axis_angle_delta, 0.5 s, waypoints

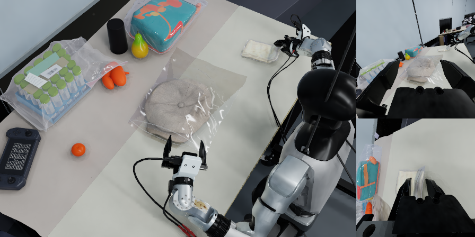R 326 -460 34, 72 -26 -64, -69 -34 -64, 31. L 275 184 206, 57 -81 10, -77 -58 -26, 81. Camera -74 654 1148, 36 -45 -82, -78 -63 0

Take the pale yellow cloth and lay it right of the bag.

right position: -3.8 1.3 3.9; rotation: -0.72 -0.67 0.17 6.7; gripper: 6.0
left position: 0.0 0.0 0.0; gripper: 8.2
